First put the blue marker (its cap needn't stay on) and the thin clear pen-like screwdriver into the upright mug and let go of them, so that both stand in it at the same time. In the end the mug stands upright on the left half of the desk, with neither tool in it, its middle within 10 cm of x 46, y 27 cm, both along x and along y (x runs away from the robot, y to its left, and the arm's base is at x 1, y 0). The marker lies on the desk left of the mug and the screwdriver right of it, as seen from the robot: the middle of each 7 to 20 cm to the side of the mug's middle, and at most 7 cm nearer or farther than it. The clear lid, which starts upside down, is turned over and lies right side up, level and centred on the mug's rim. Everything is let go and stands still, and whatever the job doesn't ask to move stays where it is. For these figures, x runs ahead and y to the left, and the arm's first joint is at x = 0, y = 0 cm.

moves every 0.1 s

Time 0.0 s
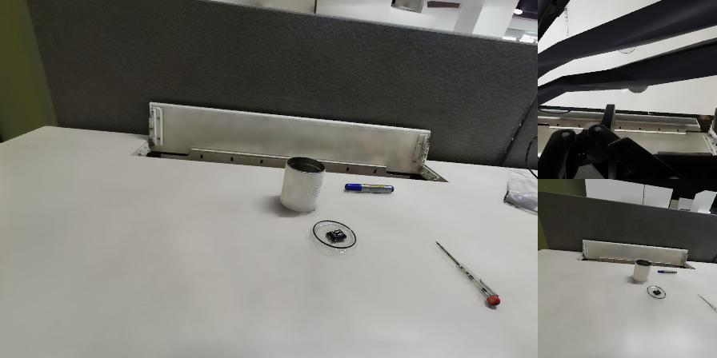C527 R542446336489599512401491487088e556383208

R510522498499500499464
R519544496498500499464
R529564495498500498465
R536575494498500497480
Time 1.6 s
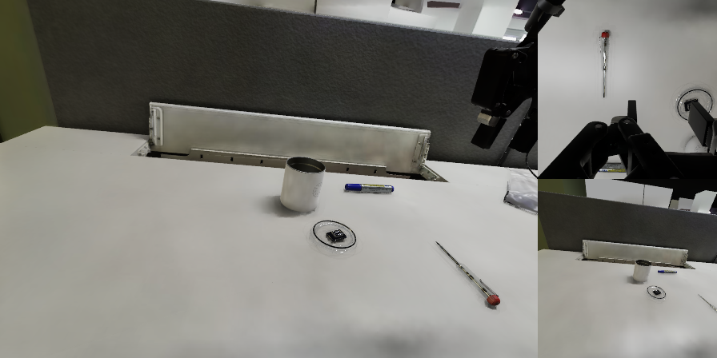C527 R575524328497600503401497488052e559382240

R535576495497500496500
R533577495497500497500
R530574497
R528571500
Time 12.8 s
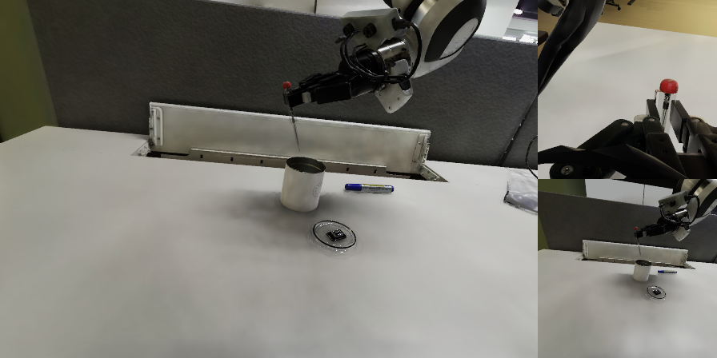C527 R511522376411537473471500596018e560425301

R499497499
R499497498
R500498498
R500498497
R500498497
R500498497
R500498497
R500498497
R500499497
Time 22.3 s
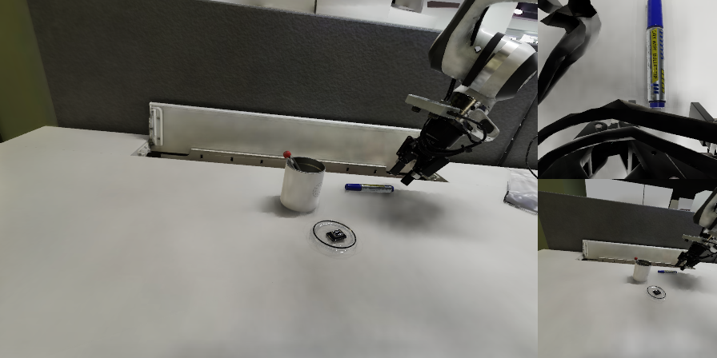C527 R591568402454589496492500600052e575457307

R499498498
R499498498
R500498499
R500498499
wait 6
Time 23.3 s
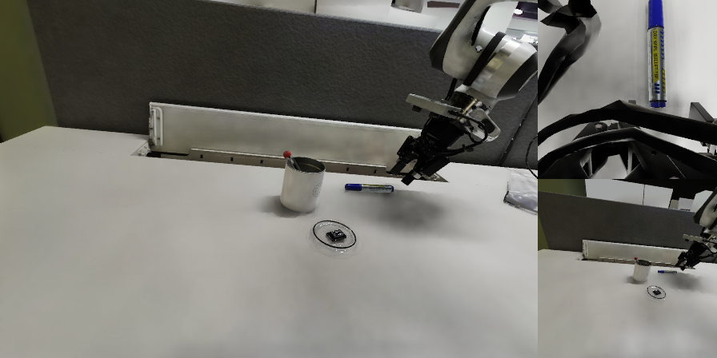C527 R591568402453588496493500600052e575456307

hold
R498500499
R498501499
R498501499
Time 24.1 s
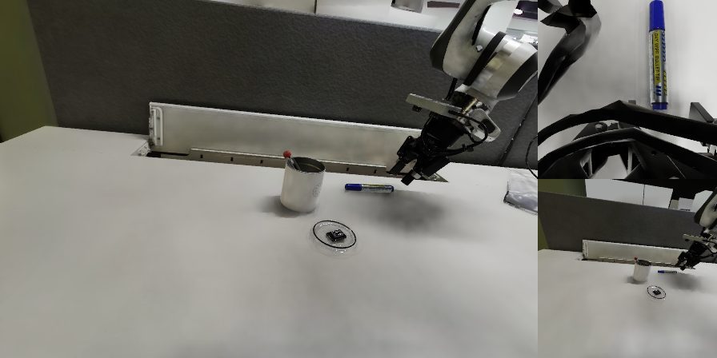C527 R590567401453588496493501600052e575456307

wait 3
R499503501
R498506501
R497507501501499499500
R496509501
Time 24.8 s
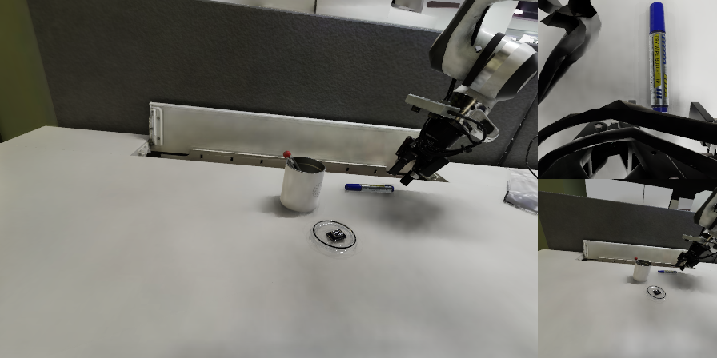C527 R589568401453588496493501600052e575456307

R495510502
R495510502501498499500
R495511502
R496512502
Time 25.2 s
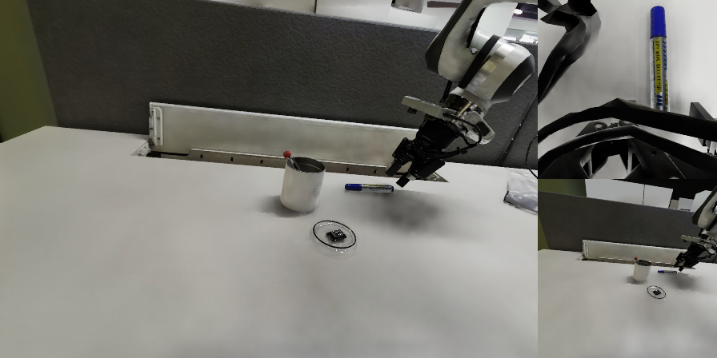C527 R588569401452588496492501600052e575456307

R497513502501498498500
R497515502501498498500
R497516502501497498500
R497516503
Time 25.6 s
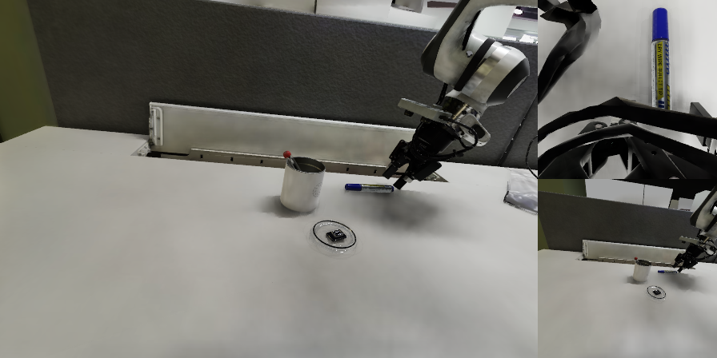C527 R586571401452588495491501600052e574457308

R498516503
R498517504
R498516504
R499516505
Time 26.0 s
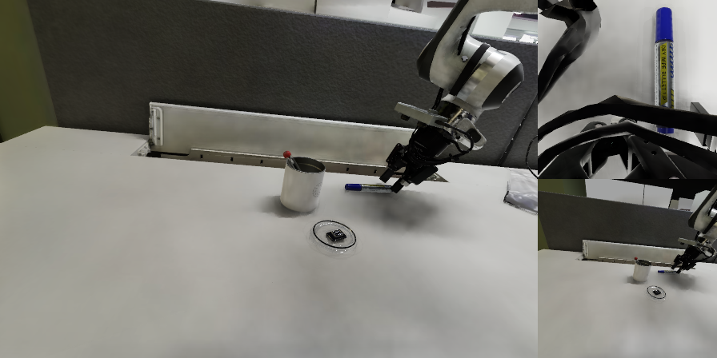C527 R585573400453588495490501600052e573458308

R499517505
R499516505
R500517506
R501517506
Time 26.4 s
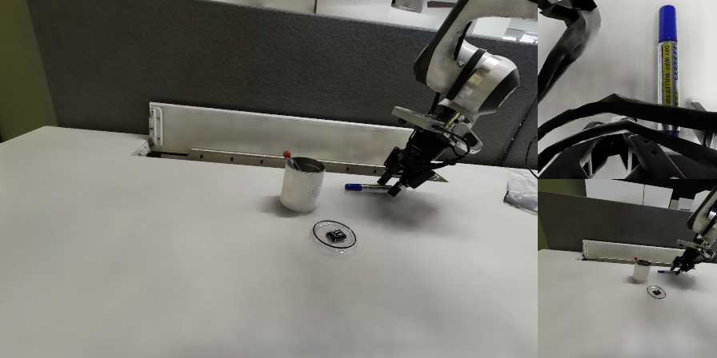C527 R584575400453588494490501600052e573459308

R502517507
R502517507
R502518508
R503517508
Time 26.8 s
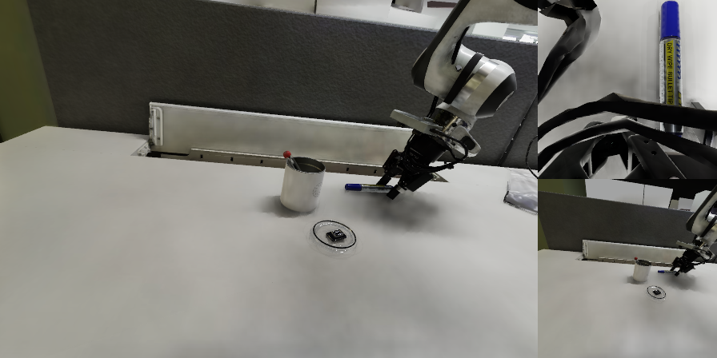C527 R583577400453588494490501599052e573460308

R500500500500500500500
R500500500
hold
hold
R500500500500500500460
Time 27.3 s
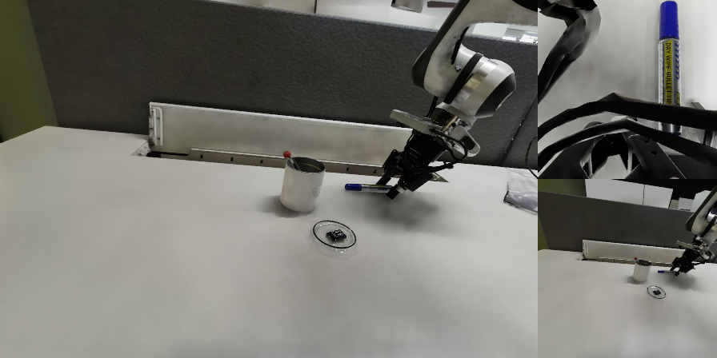C527 R583577400453588494490501599052e573460308

R500500500500500500460
R500500500500500500460
R500502498500500500464
R500503498499500500480
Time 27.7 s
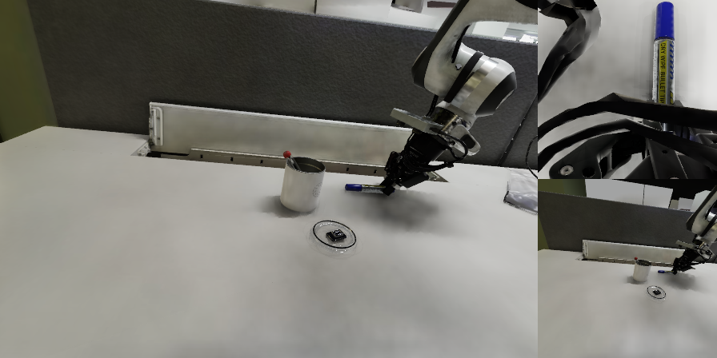C527 R583577400453588495490501599019e573459308

R500503498500500500481
R500503498500500500481
R500503498
R500503498
R500503498
R500503499
R501493502
R502483506
R497462504501499492490
R492442502502498485490
R484426499503498478490
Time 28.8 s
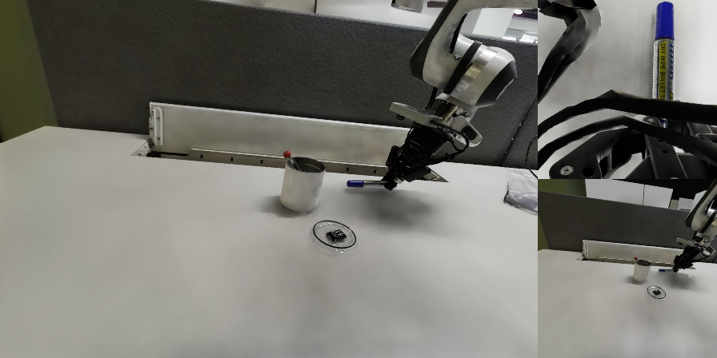C527 R584571402459591495489500599019e568453308

R475417493503498474490
R469416487503499474490
R468421482503500474490
R470427480503500474490
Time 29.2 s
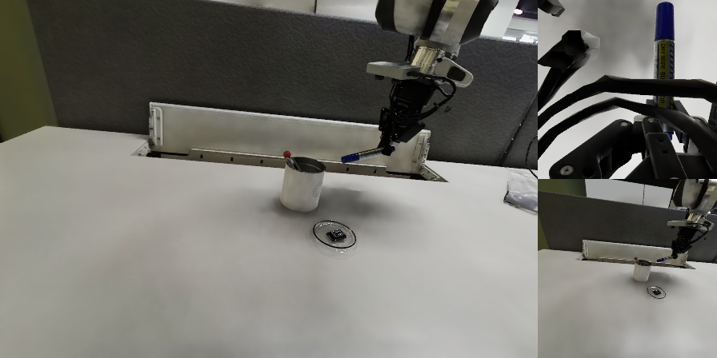C527 R574548400485599497485501599019e549429302

R472431481504500474490
R471433484505500475490
R468434487506499475490
R465435489506499475490
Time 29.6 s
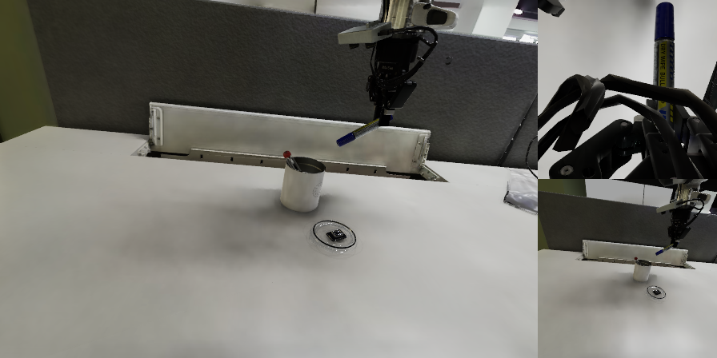C527 R566533395508600498484503599019e534415292

R462436490507499475490
R456441491508499475490
R452445491508499475490
R452466491508499476490
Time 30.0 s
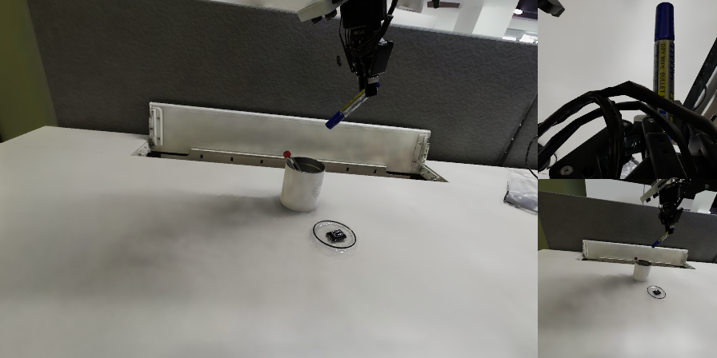C527 R550516389536593504482503598019e520408278

R453485491508499477490
R466504496507499479490
R478515502507499480490
R491519510507500482490
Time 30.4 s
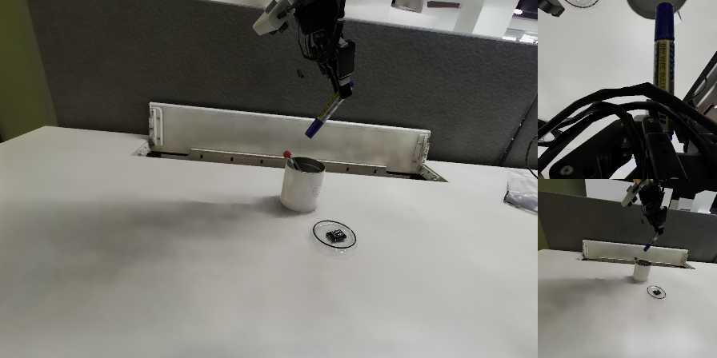C527 R538519382552585507481504598019e509410271

R497518516507500484490
R498510520507499487490
R497503523507498490490
R495494524507498493490
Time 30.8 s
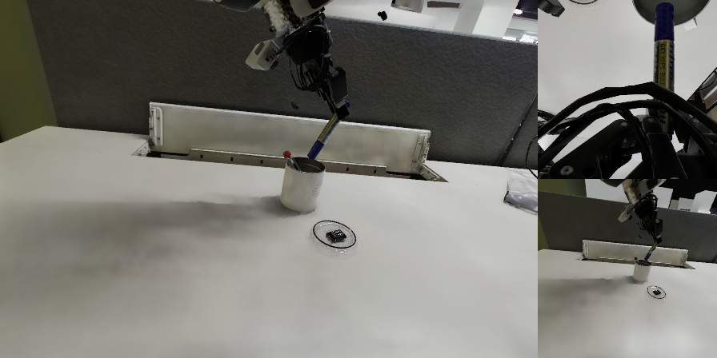C527 R539528380560580507481506598019e503417271

R493488524507498495490
R493485524507499496490
R493484523506499497490
R493485522506499497490
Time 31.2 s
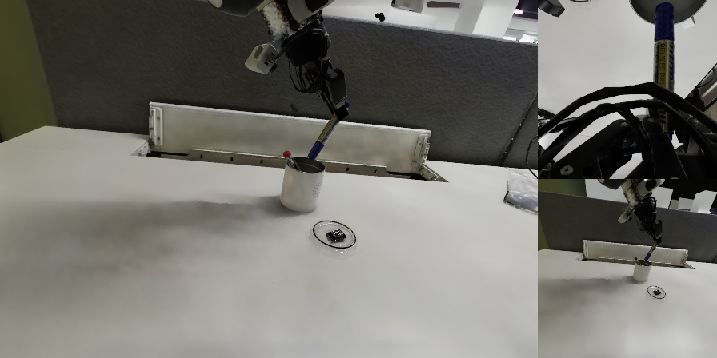C527 R539527381561579508481505598019e503418271

R493487521506499497490
R494489518505499497490
R496494512503499498490
R499498507
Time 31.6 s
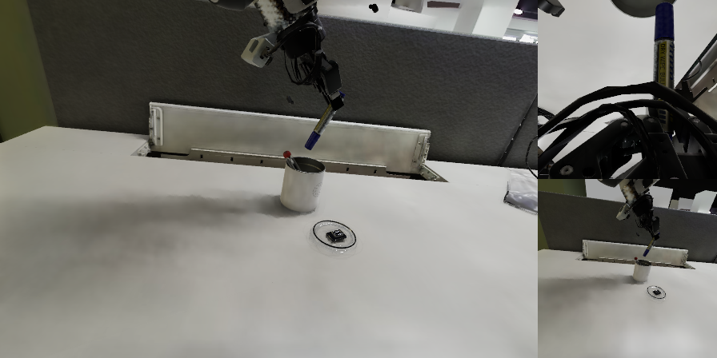C527 R537524386562577512480501598019e502419272

R501500502
hold
R501500498
R500500498
